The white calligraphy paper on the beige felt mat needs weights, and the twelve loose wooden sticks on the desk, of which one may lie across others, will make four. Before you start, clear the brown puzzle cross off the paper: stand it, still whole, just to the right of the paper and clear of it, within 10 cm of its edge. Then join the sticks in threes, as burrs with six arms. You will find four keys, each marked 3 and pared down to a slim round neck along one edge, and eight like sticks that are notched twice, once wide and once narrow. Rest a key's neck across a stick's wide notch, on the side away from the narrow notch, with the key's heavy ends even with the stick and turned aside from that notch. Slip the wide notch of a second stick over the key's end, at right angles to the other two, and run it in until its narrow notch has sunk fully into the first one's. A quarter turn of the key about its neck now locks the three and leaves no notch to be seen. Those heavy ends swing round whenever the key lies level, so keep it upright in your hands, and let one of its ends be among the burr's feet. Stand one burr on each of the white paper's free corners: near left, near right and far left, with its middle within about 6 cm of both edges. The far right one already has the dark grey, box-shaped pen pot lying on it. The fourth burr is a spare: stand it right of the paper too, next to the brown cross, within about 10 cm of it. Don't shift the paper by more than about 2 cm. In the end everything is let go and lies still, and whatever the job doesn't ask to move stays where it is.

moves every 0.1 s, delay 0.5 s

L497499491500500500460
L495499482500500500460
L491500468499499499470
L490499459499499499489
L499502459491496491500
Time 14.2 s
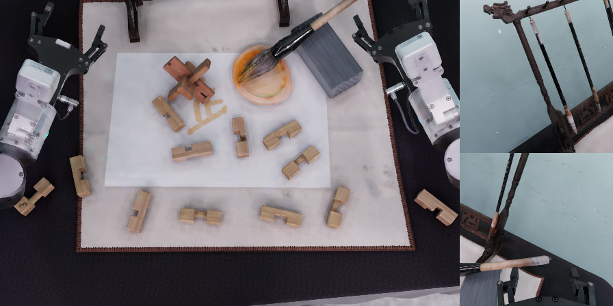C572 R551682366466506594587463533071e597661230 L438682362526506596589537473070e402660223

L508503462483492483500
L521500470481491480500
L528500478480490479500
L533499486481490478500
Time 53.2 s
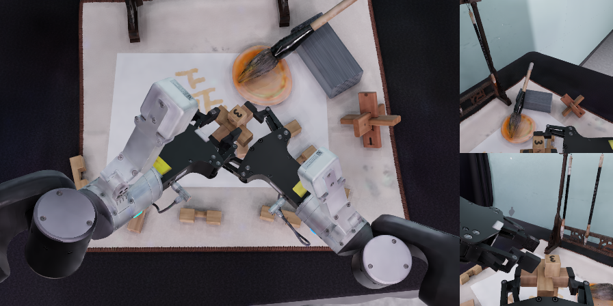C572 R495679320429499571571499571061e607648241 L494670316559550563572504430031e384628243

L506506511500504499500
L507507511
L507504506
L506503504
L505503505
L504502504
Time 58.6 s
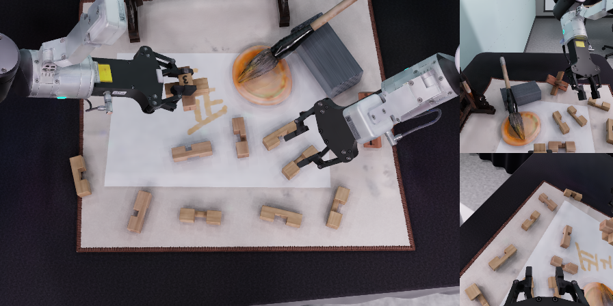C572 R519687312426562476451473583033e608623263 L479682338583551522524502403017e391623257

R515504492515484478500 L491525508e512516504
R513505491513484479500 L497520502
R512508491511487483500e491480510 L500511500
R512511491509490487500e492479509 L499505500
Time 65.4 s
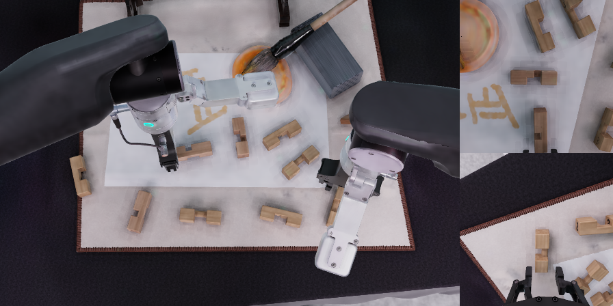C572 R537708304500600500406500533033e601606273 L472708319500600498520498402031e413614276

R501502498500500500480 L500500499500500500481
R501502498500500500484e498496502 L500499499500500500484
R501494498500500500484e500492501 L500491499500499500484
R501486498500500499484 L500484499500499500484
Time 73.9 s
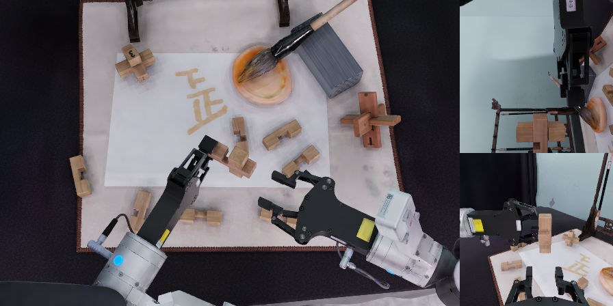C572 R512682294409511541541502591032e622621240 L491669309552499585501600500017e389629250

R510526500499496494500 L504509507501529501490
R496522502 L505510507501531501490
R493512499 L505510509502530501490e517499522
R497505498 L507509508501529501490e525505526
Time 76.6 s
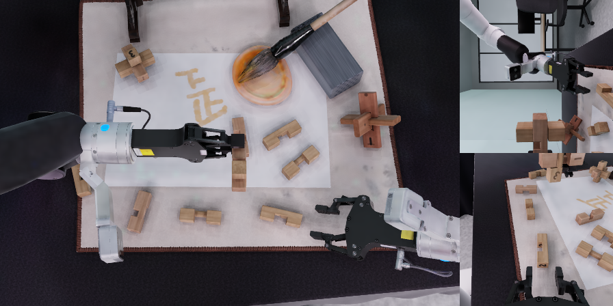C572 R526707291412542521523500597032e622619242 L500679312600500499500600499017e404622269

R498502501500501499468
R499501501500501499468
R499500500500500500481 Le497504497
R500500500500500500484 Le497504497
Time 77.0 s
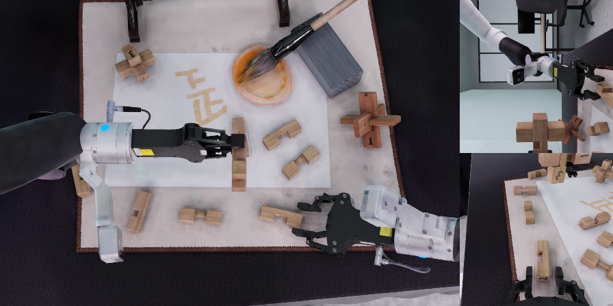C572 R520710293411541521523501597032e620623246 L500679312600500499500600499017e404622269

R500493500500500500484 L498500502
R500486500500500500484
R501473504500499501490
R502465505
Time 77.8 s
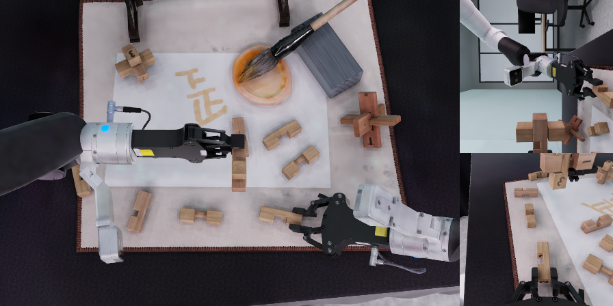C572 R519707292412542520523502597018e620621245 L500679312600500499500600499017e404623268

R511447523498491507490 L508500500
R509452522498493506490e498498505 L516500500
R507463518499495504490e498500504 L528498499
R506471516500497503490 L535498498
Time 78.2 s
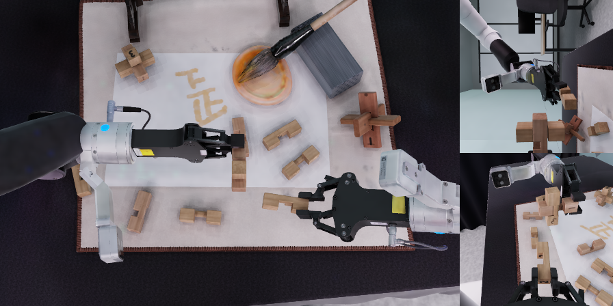C572 R521686295407535508512510599018e623615243 L500679312600500499500600499017e404623268

R504492508 L536498497
R501507504 L533498497e513510504
R500509500 L525498498e510509502
R500505500 L518498499
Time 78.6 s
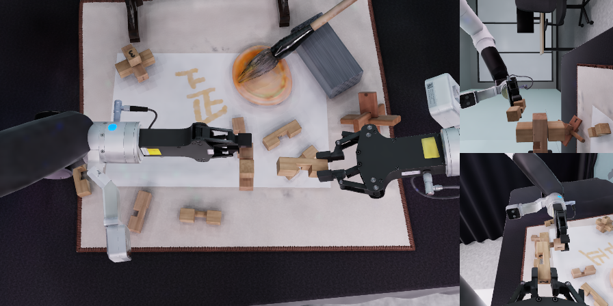C572 R524668302404527496500514599018e623612245 L504680313600500500500600499017e405624269

L509499500
L503499500
hold
hold
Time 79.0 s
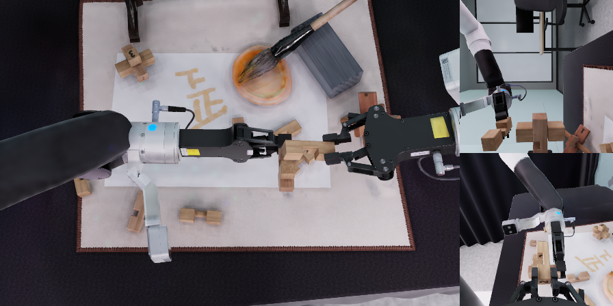C572 R525666305403525494498514599018e622613246 L517680312600500499500600499017e410627271

R500503500
R499505499500502500490
R499507499
R500507498499502500490
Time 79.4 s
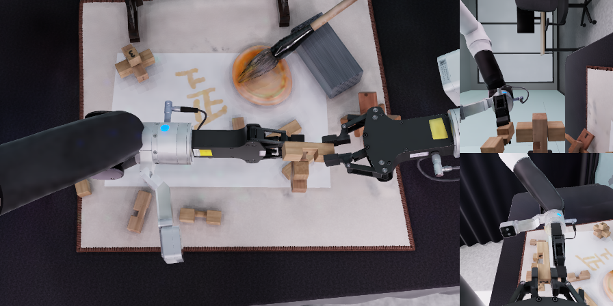C572 R525666305403525494498514599018e622613246 L520680312600500499500600499017e412628271

R501507500
R500507499
R500505499
R499504499
R497502499
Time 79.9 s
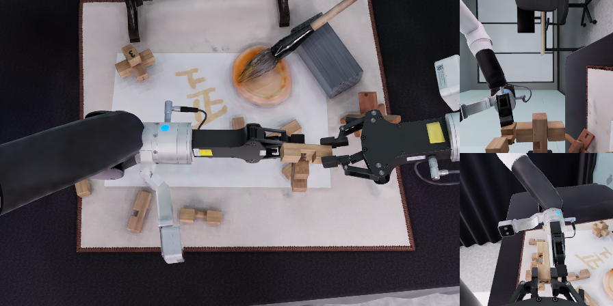C572 R525668305403525496500514599018e622613246 L520679312600500499500600499017e412628271

R495501499
R495500498
R495500498499499499490
R496500499499500496490
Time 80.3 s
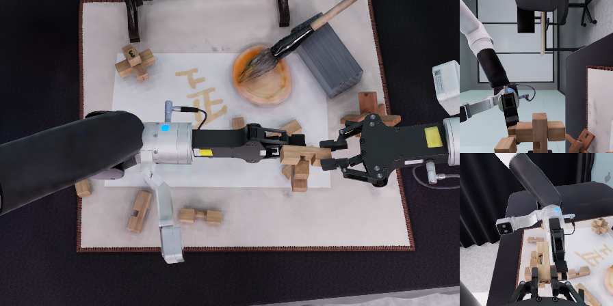C572 R525670305403525497501514599018e622614246 L520679312600500499500600499017e412628272

R497498499500500494490
R498497499500499493490 L501499499
R498497499500499493490 L501499499
R498498500501499493490 L501499499
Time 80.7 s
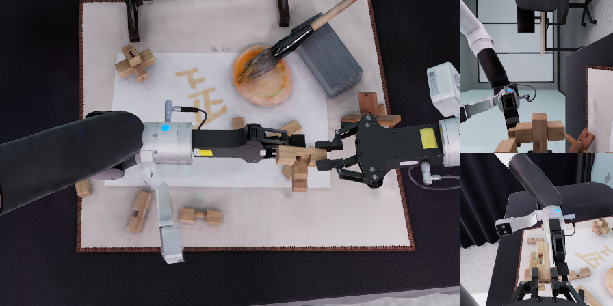C572 R524671305403525497501515599018e621614247 L520680312600500499500600499017e412628271

R498498499501499493490
R499500499500500496490
R499502498
R499503498
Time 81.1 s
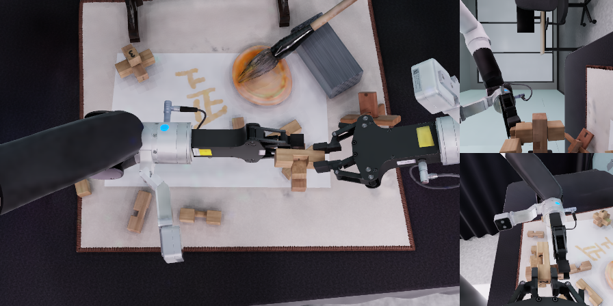C572 R523671305406534497502516599018e622612246 L519680312600500499500600499017e412628271

R499505498
R499506497
R498505497
R498505498
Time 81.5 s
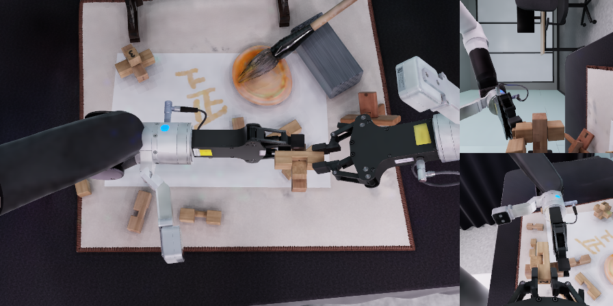C572 R523672304409542497503515599018e622611246 L520680312600500499500600499017e412628271

R498506498
R498505499501500500490
R500500500500500500490
R500500500
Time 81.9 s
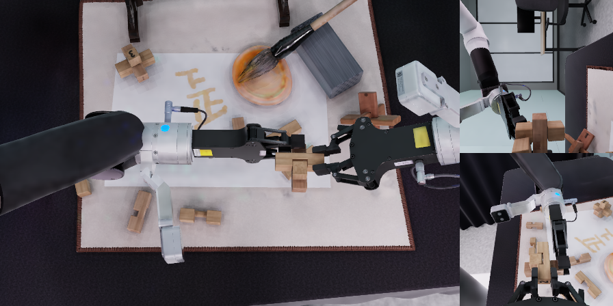C572 R523674304409542497504515599018e622611246 L520680312600500499500600499017e412628271

hold
hold
hold
hold
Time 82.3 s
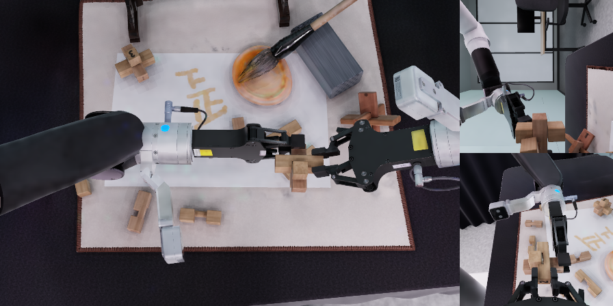C572 R523675304409542497504515599018e622612246 L520680312600500499500600499017e412628271

R501499499
R502497499
R502498499
R501498499
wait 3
R501499501505500500490
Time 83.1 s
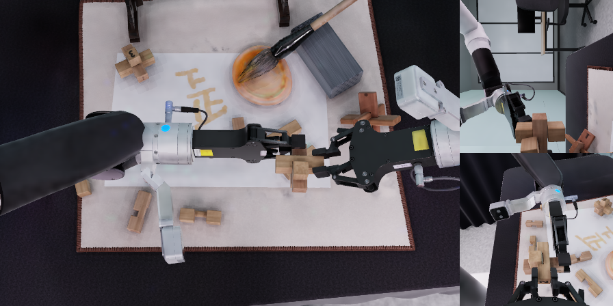C572 R523675304409542497504515599018e622612246 L520679312600500499500600499017e412628272

R501500501509499500490
R501501501509498500490
R501502501508498501490
R503502501505499501490
R505503501
R504506501500500499490
R503508501500499499490
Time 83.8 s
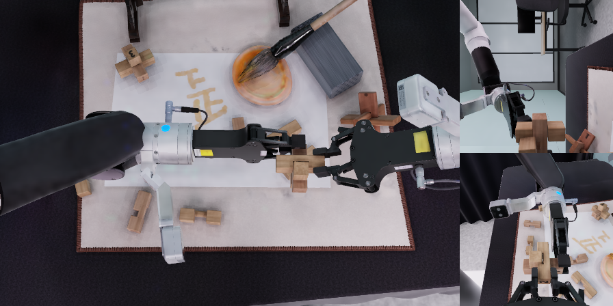C572 R524675304409542499502507600018e622611245 L520679312600500499500600499017e412628272

R502509500500501499490
R501510499499504499490
R500508498499505500490
R500505498
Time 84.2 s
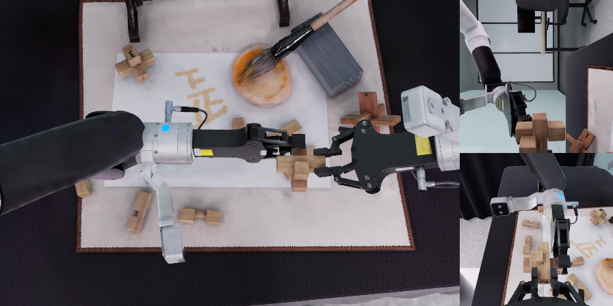C572 R524675304409540500500501600018e623612245 L520679312600500499500600499017e412628272

R501503499
hold
hold
hold
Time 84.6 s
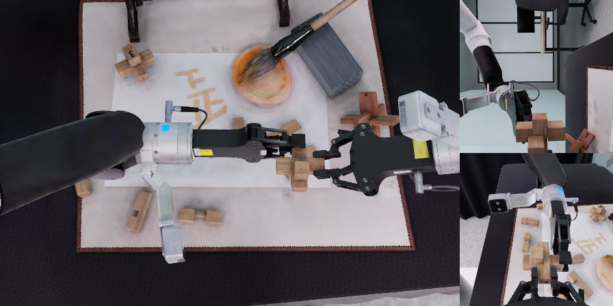C572 R524678304409541502502501600018e622612245 L520679312600500499500600499017e412628272

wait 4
R500500500500500500516
R500500500500500500516
R500500500500500500513
hold
hold
hold
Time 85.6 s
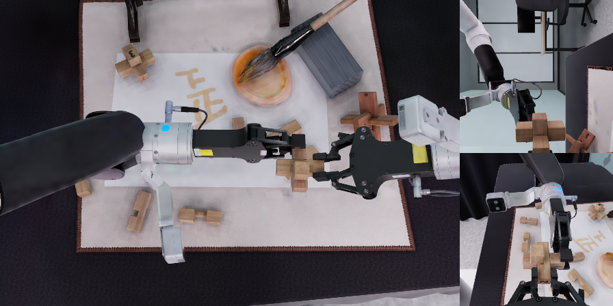C572 R524679304409541503504501600018e623612244 L520679312600500499500600499017e412628272

hold
R507497499
R514494499
R521486499500500504500
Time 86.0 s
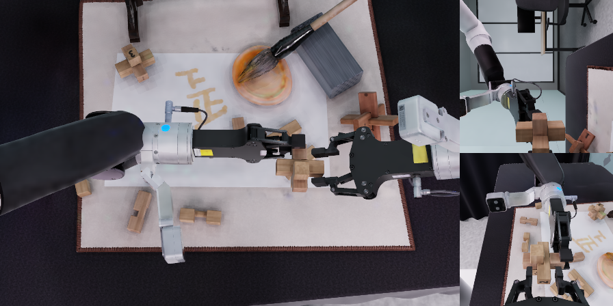C572 R524679304409541503504501600032e623612244 L520679312600500499500600499017e412628272

R525479499501500508500
R508484498501500510500
R488489496500500511500
R479496495500499507500
R482503497
R489502498
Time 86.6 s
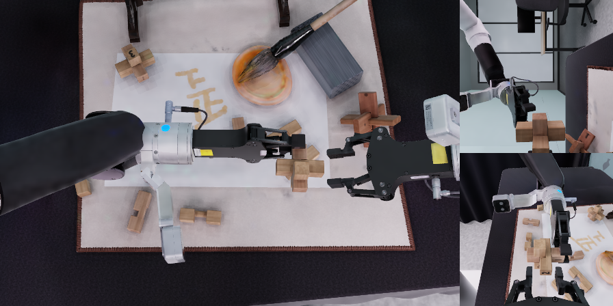C572 R530675303407537502503501600032e624611241 L520679312600500499500600499017e412628272

R495500498
hold
hold
hold
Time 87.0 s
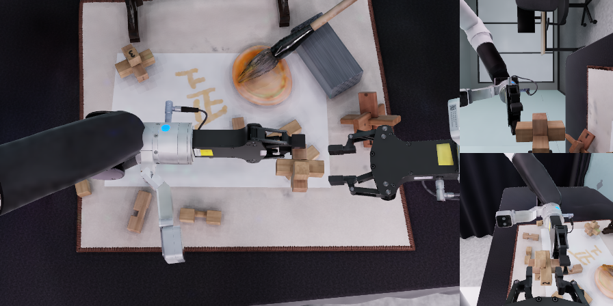C572 R527671302403526503504501600032e624612241 L520679312600500499500600499017e412628272

hold
R494501499
R489503499500501502500
R486503499
R485504499
R486503499
R487503499
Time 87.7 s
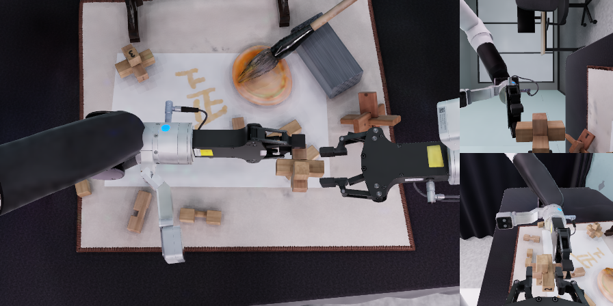C572 R525671302403526503503501600032e624613242 L520679312600500499500600499017e412628272

R491502499
R494501499
R497501500500499500468
R499501500500499500468
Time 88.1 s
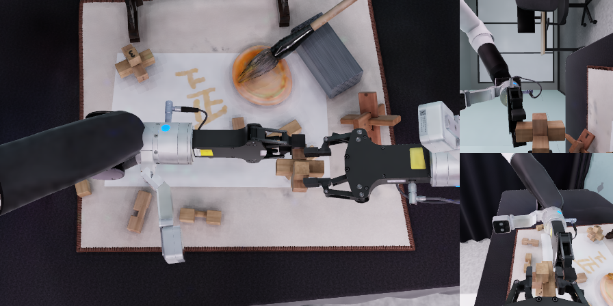C572 R520673302403524504504500600032e622614244 L520679312600500499500600499017e412628272

R500501500500500500481
R500500500500500500484
R500500501500508499484 L498500500500492500490
R500500502500515499484 L496500500500485500490
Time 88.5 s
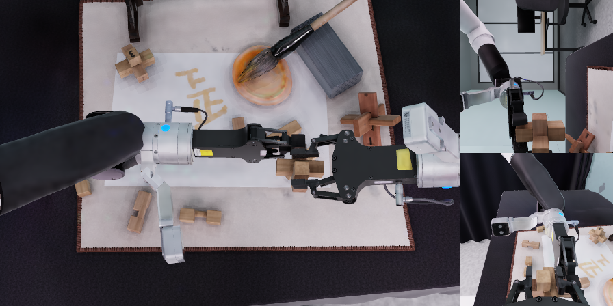C572 R516673302403524504504501600026e621615246 L520679312600500499500600499017e412628272

R500500498499517501490 L494500495499483499490
R500500498499517501490 L494499495499483500490
R500500497499516500490 L495500495499483500490
R500500498499517500490 L495499496499483500490
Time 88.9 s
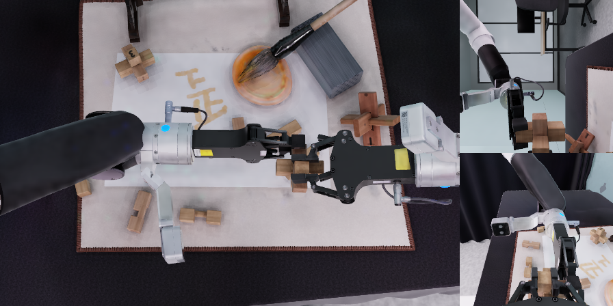C572 R516674302403524506506500600018e622615245 L520680312600500502500600499017e411628271

R500500498499517500490 L495500494499483500490
R500501498499517500490 L495500494499483499490
R500501498499517501490 L496501494499483499490
R500501498498516501490 L497501494499483500490
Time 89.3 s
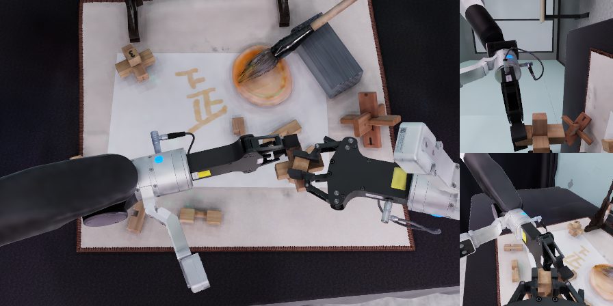C572 R516674304408524530531500595018e625613239 L517680312596500527500600500017e402629265

R499501498498516500490 L497501494498483500490
R499501499499517500490 L497501494498483500490
R499502498499510500490 L499502495499490500490
R498502497 L501502497e500507494
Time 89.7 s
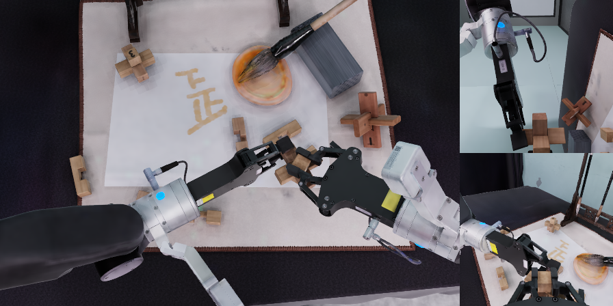C572 R516673305419524553555500584018e626613235 L515679311586500551500600500017e398632259

Le499503496
hold
hold
hold
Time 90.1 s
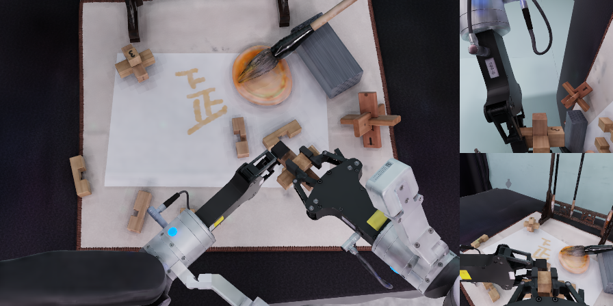C572 R517673305433525570573501569018e625616236 L513679310572501570499600500017e399638255

L500500500500500500516
L500500500500500500516
L500500500500500500513
hold
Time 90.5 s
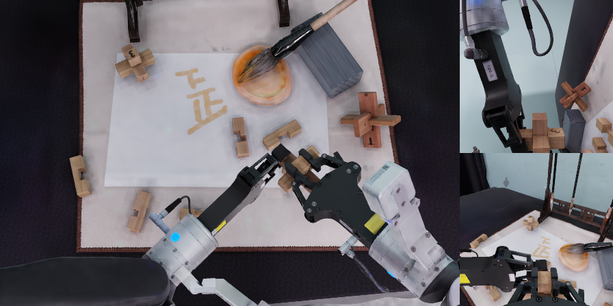C572 R517674305434525571573501568018e625616236 L514680309571501571500600499017e399640254

hold
hold
hold
L493500493
L486500486
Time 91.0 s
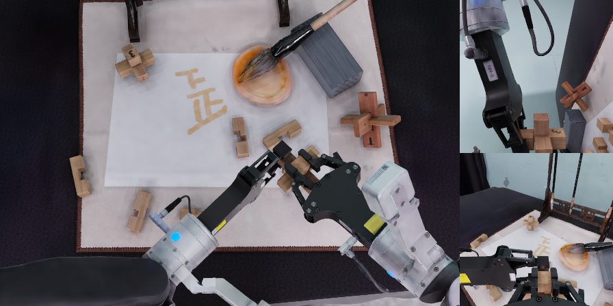C572 R516674305434525571573501568018e625616236 L514679309571501571500600499032e399640254

L473504484497498497500
L463507485494496494500
R509503501 L458512492487492488500
R517507502 L458513499482489483500
R531514504 L459512503481487481500
R539517505 L459512504481486480500
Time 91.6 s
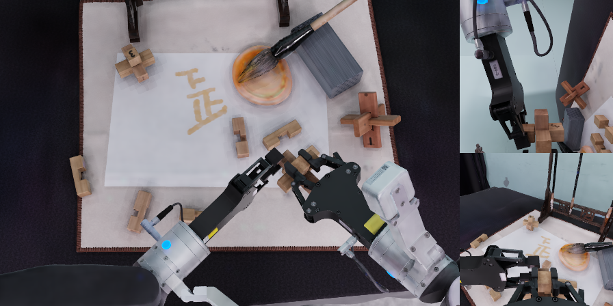C572 R516674305434525571573501568018e625616236 L510679306571500571501600499032e396639251

R551522508500500498490 L459512503481486479500
R558525509 L459512502481487479500
R558528509 L460513498481487480500
R552529507501501498490 L461513495481487480500
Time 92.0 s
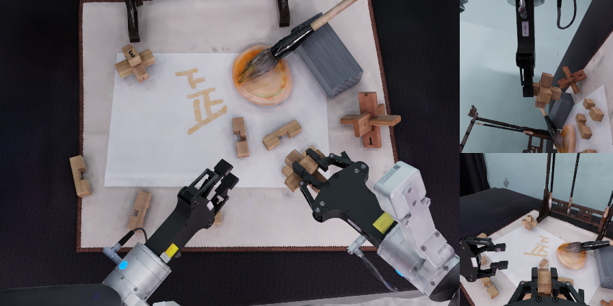C572 R522675305433524570573502569018e626614233 L491684304560502580526594478032e388638240

R536530504 L464513487480487479500
R522531502 L466513481481486480500e488488477
R508525500 L474514472481487480500e491490478
R503520499 L480515466480487479500
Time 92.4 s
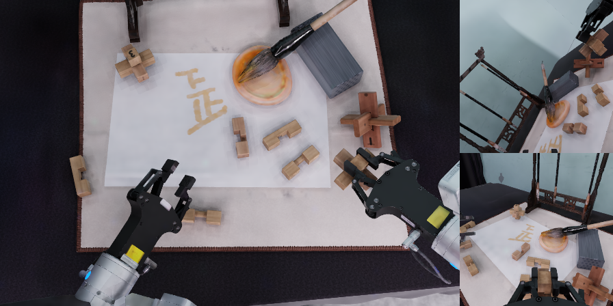C572 R539683308432524570572501569018e628610229 L476688305546509588556575464032e384636232

R500511499 L487514463481487480500
R500505499 L491513462482488481500
L493516463486492486500
L493518466490495491500
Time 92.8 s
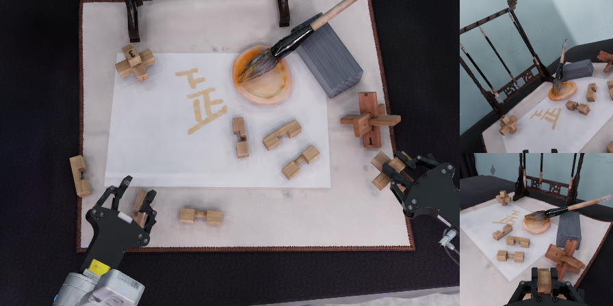C572 R552693310433524571573500569018e627612230 L462694299533522592582542460032e379632225

L496521482494497495500
L499521498
L502512503
L502504502
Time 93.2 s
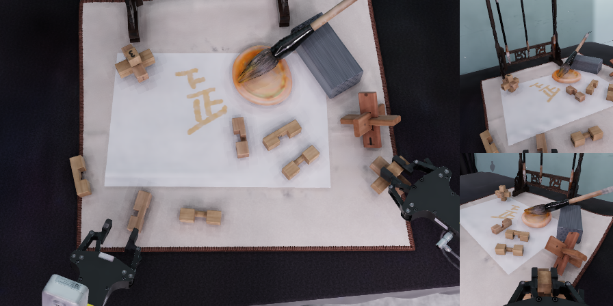C572 R553697310433525570572500569018e626615232 L457699285526537589595507470032e377629219

L501500501
hold
hold
R501502500
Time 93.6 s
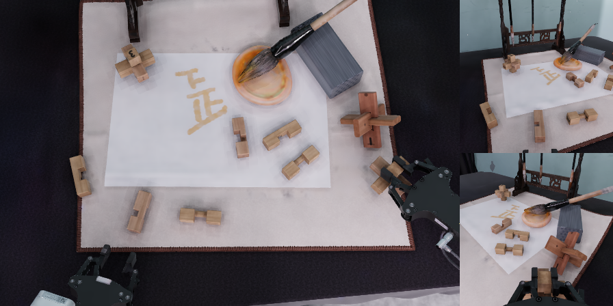C572 R553697310433525570572500569018e626615232 L455706279525541588596499473032e378630218

R501505501499500500490
R500506500
R500505500
R500504499
R500503499
